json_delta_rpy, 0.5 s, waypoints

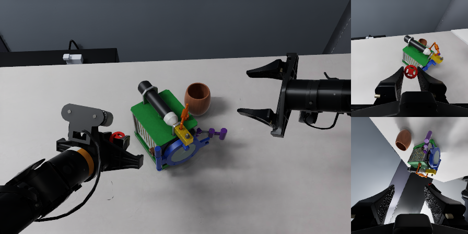R 382 -161 248, 47 78 -41, -87 32 -38, 76. L 321 113 195, 73 -32 -61, -34 -94 9, 32. Camera -8 16 719, 59 -4 -81, -6 -100 0

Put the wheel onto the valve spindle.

{"right": {"position": {"x": 0.1, "y": 0.0, "z": 0.1}, "rotation": {"roll": -0.1, "pitch": 0.0, "yaw": 0.0}}, "left": {"position": {"x": 21.7, "y": -116.6, "z": 21.6}, "rotation": {"roll": 7.4, "pitch": 1.3, "yaw": 16.1}, "grip": 0.00}}
